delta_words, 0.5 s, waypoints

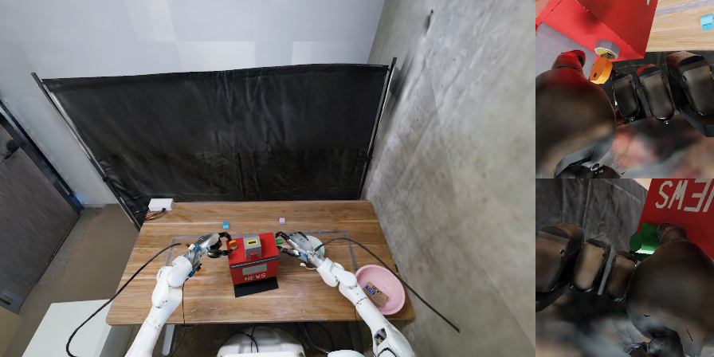R 59 1092 660, -82 48 32, 15 71 -69, 36, tips 2 -135 244, 2 -181 245, 13 -140 144, 30 -147 140, 45 -146 122. L -160 1024 596, 69 71 16, -23 0 97, 34, tips -41 137 239, -41 180 239, -17 145 148, 0 151 137, 18 158 128. Camera 1340, 0 71 71, 100 -1 0

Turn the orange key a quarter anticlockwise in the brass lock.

R tipaway 0 close 1i500500500 L right 1 near 14 tipaway 0 close 1r500500500l500500500
